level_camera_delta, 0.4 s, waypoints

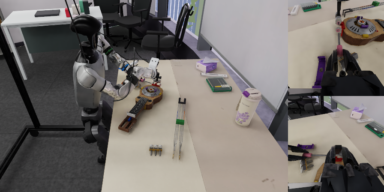R 80 648 1114, 40 50 77, 90 -3 -44, 16. L -25 716 1171, 78 49 -40, -46 0 -89, 15. Camera 768, 0 59 81, 100 0 0

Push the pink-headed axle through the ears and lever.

R500506502501500501484 L500500500500499500485
